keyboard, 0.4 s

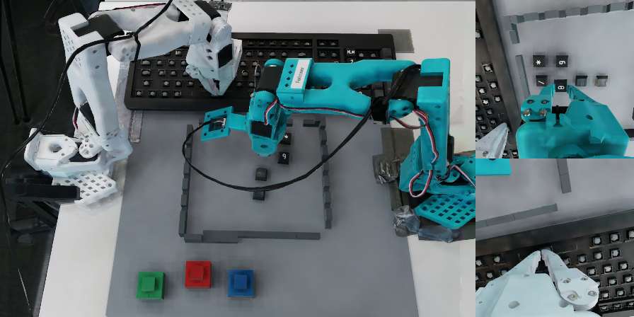R -53 557 381, 0 100 0, -97 0 23, 0. L 32 544 280, 0 100 2, -13 2 -99, 14. Camera 582, -1 91 42, 100 1 0

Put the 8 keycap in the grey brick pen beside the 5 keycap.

L> a2 f11 s1 j1 x14
